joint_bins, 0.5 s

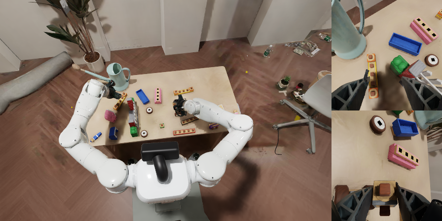R joints -10 -40 -18 -91 18 11 19, 535 -113 103, 49 45 -75, 79 12 59, 31. L joints 9 -37 -6 -66 -54 49 -38, 590 290 196, 39 -31 -87, -59 -81 2, 51. Camera -138 -21 1304, 46 -1 -89, -6 -100 -2

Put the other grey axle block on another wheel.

116 122 143 124 171 147 122 0 139 113 141 169 111 104 144 160
